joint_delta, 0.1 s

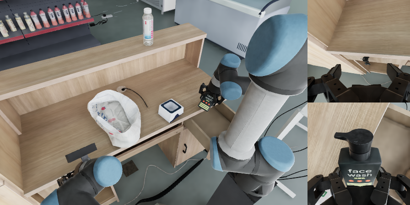R joints -217 -91 141 -149 -83 28, 401 -430 65, 18 1 -98, -89 -42 -17, 59. L joints -248 -119 157 -118 -48 -79, 339 285 100, 57 37 -73, 22 -93 -30, 85. Camera -66 184 777, 60 -35 -71, -51 -86 0

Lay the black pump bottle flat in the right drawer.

R475494493560522498460 L500500500500500500501
